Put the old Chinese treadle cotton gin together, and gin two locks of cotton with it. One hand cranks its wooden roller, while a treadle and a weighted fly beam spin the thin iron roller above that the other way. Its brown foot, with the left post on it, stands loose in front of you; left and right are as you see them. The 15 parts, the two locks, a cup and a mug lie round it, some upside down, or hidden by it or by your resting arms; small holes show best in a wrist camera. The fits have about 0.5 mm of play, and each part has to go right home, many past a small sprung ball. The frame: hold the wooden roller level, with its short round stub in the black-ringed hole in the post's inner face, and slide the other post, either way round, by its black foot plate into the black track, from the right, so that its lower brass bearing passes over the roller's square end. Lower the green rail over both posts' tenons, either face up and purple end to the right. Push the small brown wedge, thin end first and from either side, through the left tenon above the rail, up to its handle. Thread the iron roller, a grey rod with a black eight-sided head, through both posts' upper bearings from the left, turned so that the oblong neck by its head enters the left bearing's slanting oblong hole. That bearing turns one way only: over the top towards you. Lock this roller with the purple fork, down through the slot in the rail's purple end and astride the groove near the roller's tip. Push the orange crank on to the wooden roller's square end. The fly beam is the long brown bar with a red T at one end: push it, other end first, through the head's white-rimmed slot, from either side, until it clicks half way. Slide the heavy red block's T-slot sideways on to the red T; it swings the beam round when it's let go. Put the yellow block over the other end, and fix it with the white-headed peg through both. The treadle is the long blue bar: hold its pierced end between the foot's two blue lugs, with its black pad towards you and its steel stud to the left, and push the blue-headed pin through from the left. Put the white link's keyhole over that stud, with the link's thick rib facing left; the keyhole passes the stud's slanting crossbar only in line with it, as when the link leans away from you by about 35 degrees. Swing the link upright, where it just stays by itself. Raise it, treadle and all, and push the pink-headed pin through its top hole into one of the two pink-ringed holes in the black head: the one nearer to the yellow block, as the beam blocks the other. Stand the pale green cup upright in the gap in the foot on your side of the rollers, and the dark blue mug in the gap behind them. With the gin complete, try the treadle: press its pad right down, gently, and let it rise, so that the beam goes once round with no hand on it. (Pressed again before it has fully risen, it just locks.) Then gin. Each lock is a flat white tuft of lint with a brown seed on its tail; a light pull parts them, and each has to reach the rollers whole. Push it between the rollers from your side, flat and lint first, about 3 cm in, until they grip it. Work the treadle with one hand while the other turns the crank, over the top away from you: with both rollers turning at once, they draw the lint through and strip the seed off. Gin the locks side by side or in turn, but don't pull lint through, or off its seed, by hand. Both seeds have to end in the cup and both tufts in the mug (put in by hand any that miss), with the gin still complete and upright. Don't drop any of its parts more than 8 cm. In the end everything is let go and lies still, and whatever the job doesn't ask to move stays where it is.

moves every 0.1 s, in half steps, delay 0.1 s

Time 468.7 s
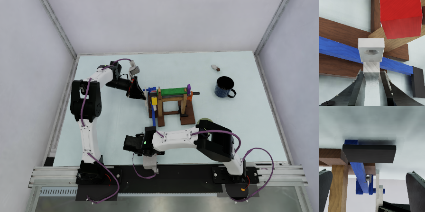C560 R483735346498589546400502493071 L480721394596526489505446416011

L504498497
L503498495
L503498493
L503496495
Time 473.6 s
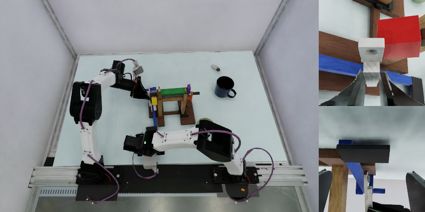C560 R483735346498589546400502493071 L485720393597525493507447415011

L500490480541502503490
L494492477547504499490
L487494476548506497490
L488500482536504497490
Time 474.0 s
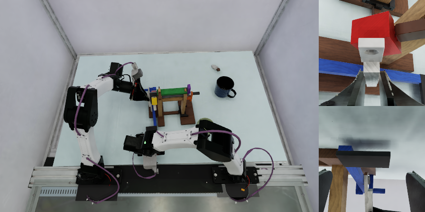C560 R483735346498589546400502493071 L485717389597526497506467406011

L491504485533504500490
L494508487529502501490
L494508489527502501490
L495506487529500503490
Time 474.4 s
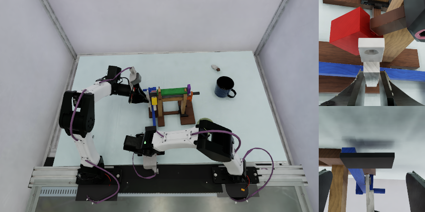C560 R483735346498589546400502493071 L484716387597525499503482402011

L497508486529498505490
L496512489525498505490
L499512492522498508490
L499514496516498511490
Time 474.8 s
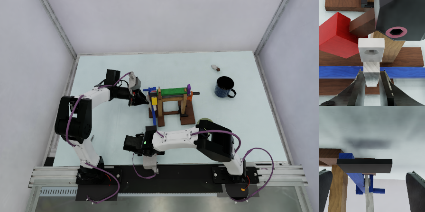C560 R483735346498589546400502493071 L484715384597525501503494400011

L498518498512496510490
L496518501508496509490
L494518503505496507490
L494518503501498506490
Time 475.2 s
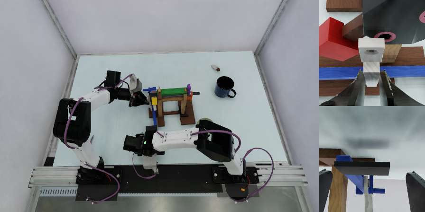C560 R483735346498589546400502493071 L485714383596527502503499400011

L494518503501498506490
L494518503501498506490
L494516503501498506490
L494516503
L494514503
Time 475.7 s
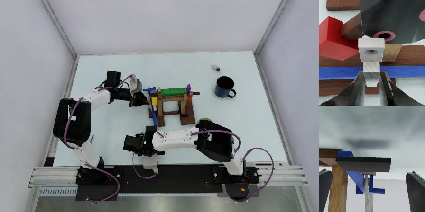C560 R483735346498589546400502493071 L485715383596528503503501400011

L494510503
L496508503
L496506503
L498506500
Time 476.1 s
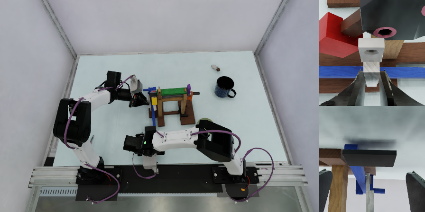C560 R483735346498589546400502493071 L485716383596529503503501400011

L498504500
hold
hold
hold
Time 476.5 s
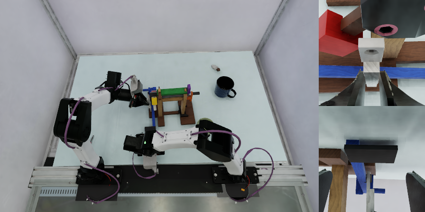C560 R483735346498589546400502493071 L485717384596529503503501400011

hold
L500502500500500500490
L500502500500500500520
L500502500500500500520
L500502500500500500518
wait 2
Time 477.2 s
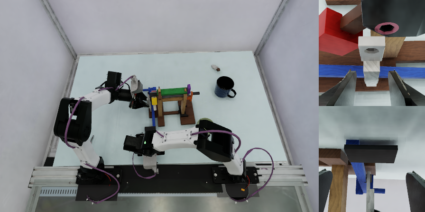C560 R483735346498589546400502493071 L485717383595530503503500400030

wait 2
L484498499
L467498498
L453498499
L449494497
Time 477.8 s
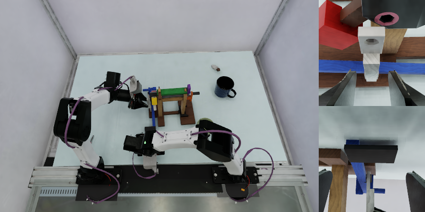C560 R483735346498589546400502493071 L482718384595531504504500400030

L452488495502502498500
L456488494
L433486490500494500500
L412484488498488502500
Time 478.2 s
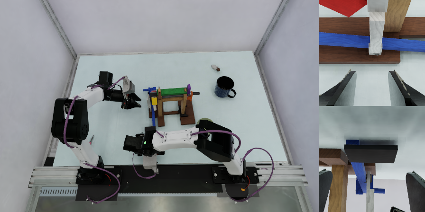C560 R483735346498589546400502493071 L472719384594533506506501400030

L388476478495476507513
L374464470498468511513
L374456458499462514518
L378462443495460519510
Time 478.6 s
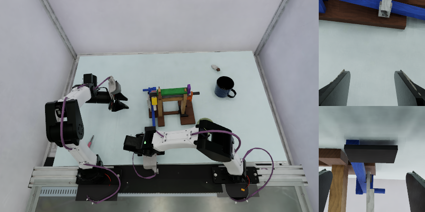C560 R483735346498589546400502493071 L453715384591536522524501403045

L389482429487458519513
L398496423483458519507
L410504419481456518506
L416506418481456518500
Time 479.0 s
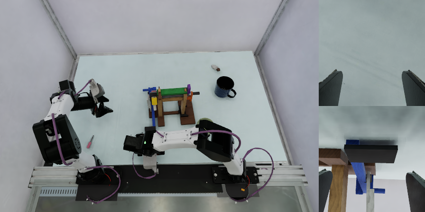C560 R483735346498589546400502493071 L434712376579544542546502411058

L425508416481454516500
L430512417478452514500
L440520416476452511500
L446522416476452511500
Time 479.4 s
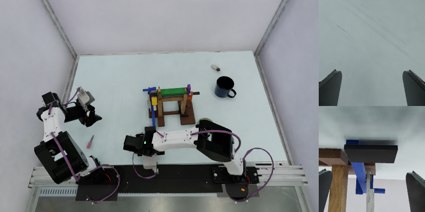C560 R483735346498589546400502493071 L421712366563552557566503425059

L454526415475450509500
L458530416477450506500
L464532417477448506500
L467534421476448504500
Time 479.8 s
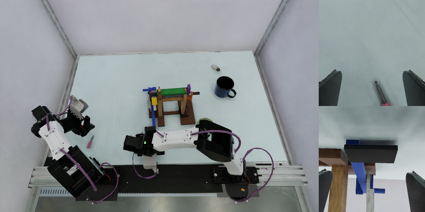C560 R483735346498589546400502493071 L413714357546559567581503441059

L474536426478452502500
L477536431480452502500
L484534444482462499500
L492528457483470497500
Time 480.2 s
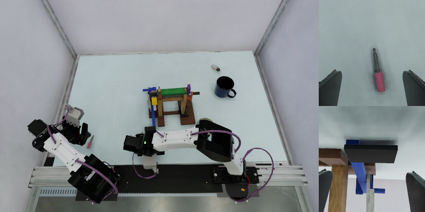C560 R483735346498589546400502493071 L407718346525565572593504464059

L497520472487482496500
L501518482489488494500
L503516485491492496500
L504512489493494495500
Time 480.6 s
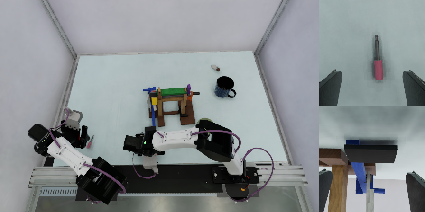C560 R483735346498589546400502493071 L406719344520567571595504470059

L504510489495496497500
L504510489495496497500
L504510491495496497500
L503506493
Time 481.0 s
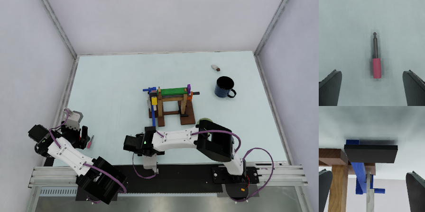C560 R483735346498589546400502493071 L406720343520568571596502471059

hold
hold
hold
hold
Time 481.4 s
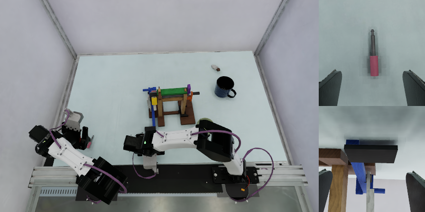C560 R483735346498589546400502493071 L407720342520569570596502471059

L498508513496502501500
L498516525494502501500
L499524541492504503500
L495526552493502505500
L491522561495496507500
